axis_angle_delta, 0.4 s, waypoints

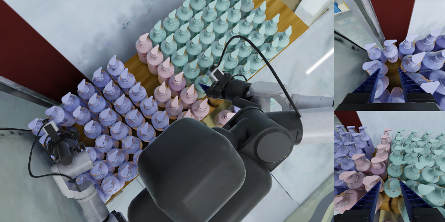R 231 -349 242, 77 9 -64, 12 -99 0, 55. L 485 243 239, 71 1 -70, -15 -98 -16, 55. Camera 119 -17 1230, 12 -12 -99, -69 -72 0

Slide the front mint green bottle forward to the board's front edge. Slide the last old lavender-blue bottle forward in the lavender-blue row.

right position: -4.6 -1.1 -0.8; rotation: -0.02 0.52 -0.85 11.4; gripper: 5.6
left position: 6.4 0.0 -0.7; rotation: -0.97 0.23 -0.06 8.9; gripper: 5.6
